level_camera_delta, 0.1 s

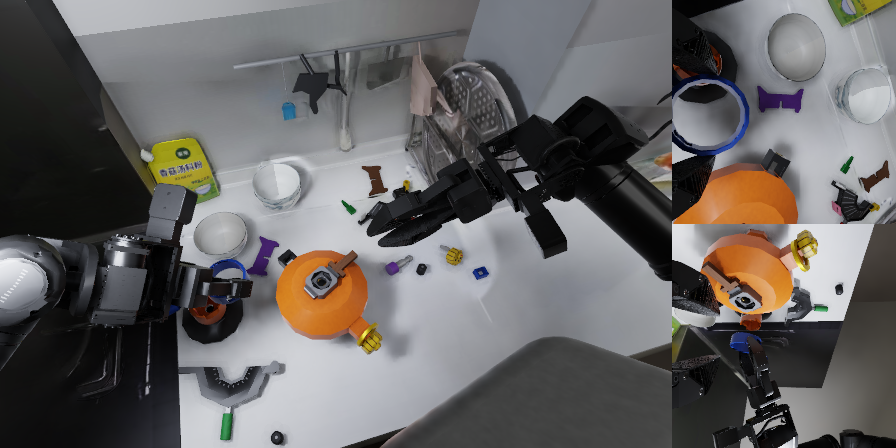R 65 477 302, -84 49 -22, -48 -87 -13, 40. L -193 604 290, 21 87 44, 96 -10 -26, 76. Camera 766, 0 83 56, 100 0 0

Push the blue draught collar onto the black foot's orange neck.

R500500500500500500501 L488508500499493502458
